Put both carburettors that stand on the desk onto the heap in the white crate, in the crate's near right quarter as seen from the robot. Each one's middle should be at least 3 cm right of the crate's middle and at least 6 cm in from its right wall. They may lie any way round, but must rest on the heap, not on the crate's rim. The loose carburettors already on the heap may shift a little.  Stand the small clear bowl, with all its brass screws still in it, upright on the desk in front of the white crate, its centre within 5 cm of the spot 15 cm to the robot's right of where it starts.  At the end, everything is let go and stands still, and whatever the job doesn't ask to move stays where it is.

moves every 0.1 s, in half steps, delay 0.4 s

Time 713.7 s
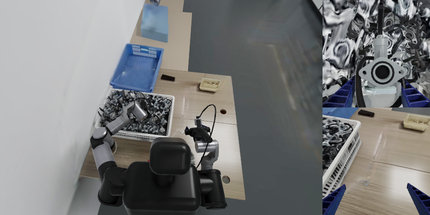C556 R562779400491557581599498512104e569775294 L471795427507590543599499485066e423728351

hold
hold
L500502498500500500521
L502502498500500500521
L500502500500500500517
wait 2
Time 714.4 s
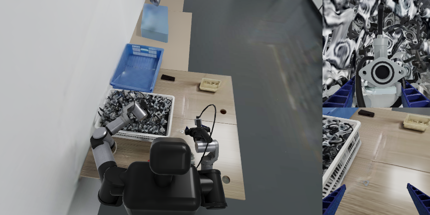C556 R562779400491557581599498512104e569775294 L471795427507590543599499485076e423728351

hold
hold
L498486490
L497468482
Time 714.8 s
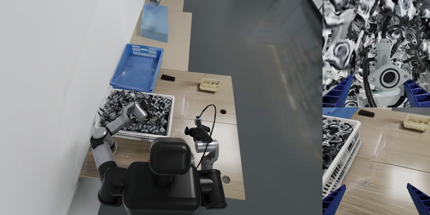C556 R562779400491557581599498512104e569775294 L471795428507590543599499485085e423728351

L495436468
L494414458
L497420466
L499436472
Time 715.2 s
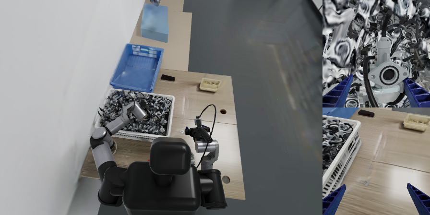C556 R562779400491557581599498512104e569775294 L471790425507590543599499486086e421725351

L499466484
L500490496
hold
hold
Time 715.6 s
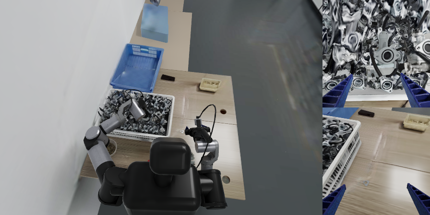C556 R562779400491557581599498512104e569775294 L470776418507590543599499485086e416721350

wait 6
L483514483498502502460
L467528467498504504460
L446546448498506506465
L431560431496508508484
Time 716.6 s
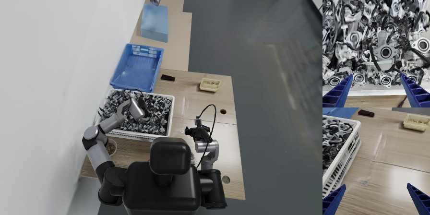C556 R562779400491557581599498512104e569775294 L469776417507590543599499485079e413720348

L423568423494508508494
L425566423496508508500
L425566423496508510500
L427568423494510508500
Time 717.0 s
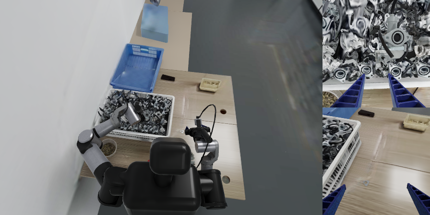C556 R562779400491557581599498512104e569775294 L458784408505591541598503482038e405721342

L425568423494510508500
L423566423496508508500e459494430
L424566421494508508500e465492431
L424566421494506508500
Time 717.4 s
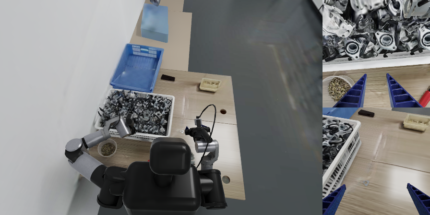C556 R562779400491557581599498512104e569775294 L442798392502592538597508476037e392721328

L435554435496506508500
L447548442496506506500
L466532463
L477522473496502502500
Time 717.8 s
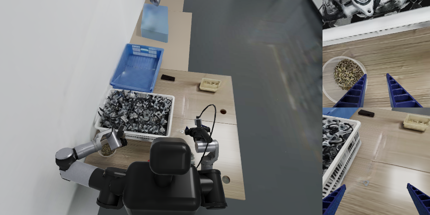C556 R562779400491557581599498512104e569775294 L424813375497593536594515470037e384718314

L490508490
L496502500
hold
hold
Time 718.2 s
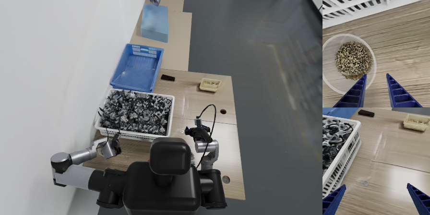C556 R562779400491557581599498512104e569775294 L418819368496594534593516467037e382716309

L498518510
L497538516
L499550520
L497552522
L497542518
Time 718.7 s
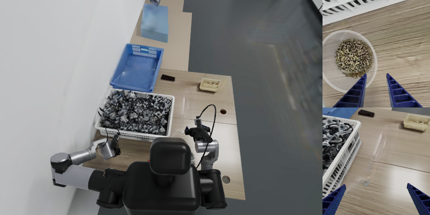C556 R562779400491557581599498512104e569775294 L417820368495594534593516467037e382718309

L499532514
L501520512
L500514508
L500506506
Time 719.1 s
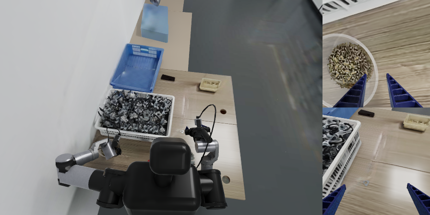C556 R562779400491557581599498512104e569775294 L416830372495594533593516467037e384725311

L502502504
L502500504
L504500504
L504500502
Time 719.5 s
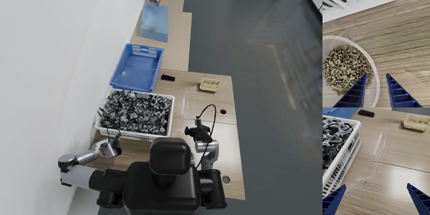C556 R562779400491557581599498512104e569775294 L416833373495594533593516467037e385728311

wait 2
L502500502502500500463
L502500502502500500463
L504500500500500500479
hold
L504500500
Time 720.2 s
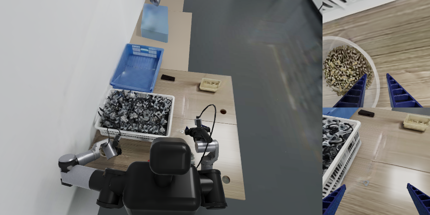C556 R562779400491557581599498512104e569775294 L416833373495594534593517467022e385728311

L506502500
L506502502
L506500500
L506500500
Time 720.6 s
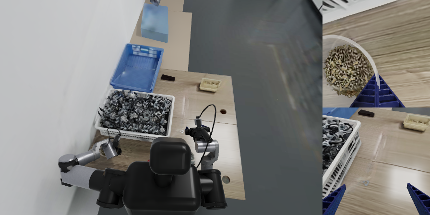C556 R562779400491557581599498512104e569775294 L416833373494594534593517468003e385728311

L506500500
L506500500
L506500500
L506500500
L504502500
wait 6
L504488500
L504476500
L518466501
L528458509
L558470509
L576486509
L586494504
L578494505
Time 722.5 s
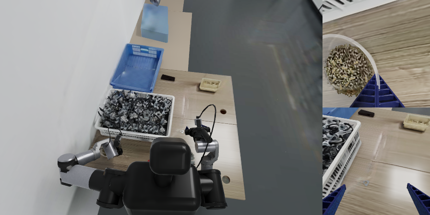C556 R562779400491557581599498512104e569775294 L421828372495594533593516468002e386728313

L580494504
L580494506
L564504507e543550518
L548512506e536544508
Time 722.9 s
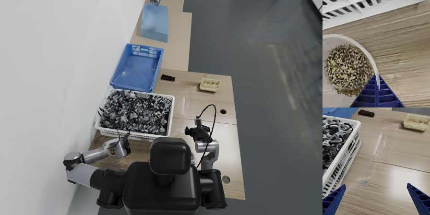C556 R562779400491557581599498512104e569775294 L440827372495594533593516468002e393737319

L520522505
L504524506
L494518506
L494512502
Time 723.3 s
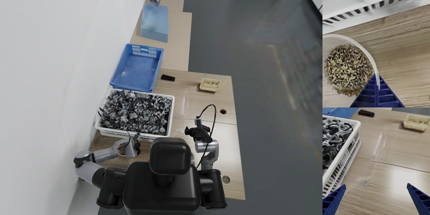C556 R562779400491557581599498512104e569775294 L453829372496594534593516467002e400745322

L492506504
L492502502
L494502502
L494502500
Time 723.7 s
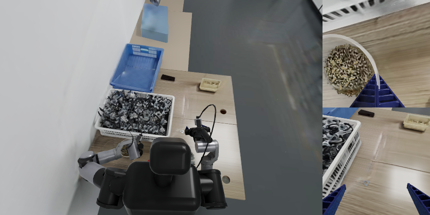C556 R562779400491557581599498512104e569775294 L455832372496594534593516467002e403749323

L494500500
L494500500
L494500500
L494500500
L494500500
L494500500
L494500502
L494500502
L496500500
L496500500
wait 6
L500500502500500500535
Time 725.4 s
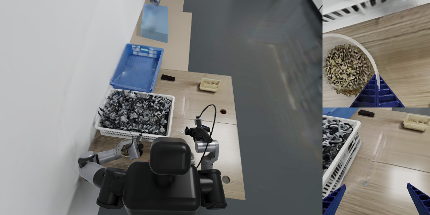C556 R562779400491557581599498512104e569775294 L454833372495594534593517467002e403749323

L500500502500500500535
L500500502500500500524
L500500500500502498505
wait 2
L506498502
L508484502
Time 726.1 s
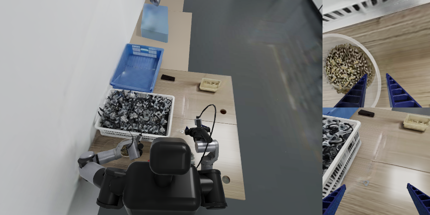C556 R562779400491557581599498512104e569775294 L453833372495594534593517467035e402749322

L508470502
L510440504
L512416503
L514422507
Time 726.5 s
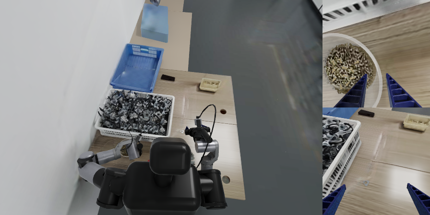C556 R562779400491557581599498512104e569775294 L454832372496594534593516467035e402748323

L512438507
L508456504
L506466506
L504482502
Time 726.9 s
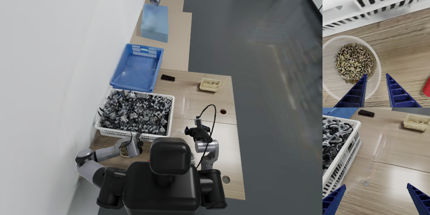C556 R562779400491557581599498512104e569775294 L455817372496594533593516467035e401744326

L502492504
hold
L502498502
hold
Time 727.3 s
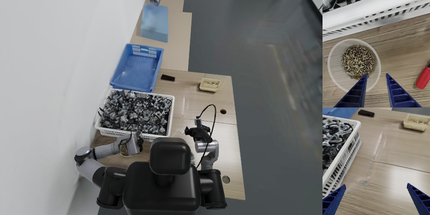C556 R562779400491557581599498512104e569775294 L456812372496594534593516467035e400741327

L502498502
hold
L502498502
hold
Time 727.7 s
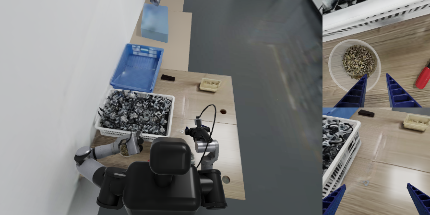C556 R562779400491557581599498512104e569775294 L456812372496594534593516467035e400741327

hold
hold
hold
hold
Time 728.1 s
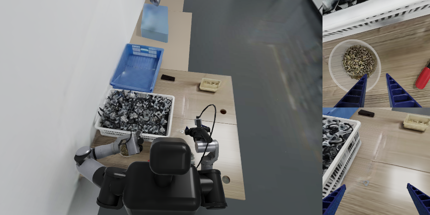C556 R562779400491557581599498512104e569775294 L456812372496594534593516467035e400741327

hold
hold
hold
hold
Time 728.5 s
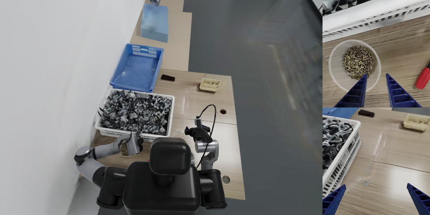C556 R562779400491557581599498512104e569775294 L456812372496594534593516467035e400741327

done
